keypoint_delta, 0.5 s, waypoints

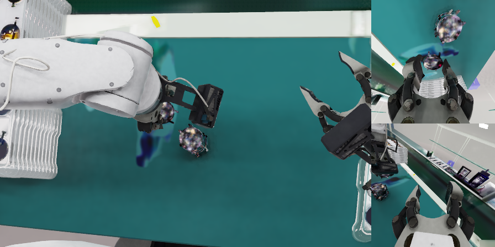R 88 607 172, -62 1 78, 73 -36 58, 66. L -189 745 151, 0 100 0, -27 0 -96, 44. Camera 859, -18 97 16, 98 19 0

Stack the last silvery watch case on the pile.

R500500500497502497503498503 L528485473505500545495500453
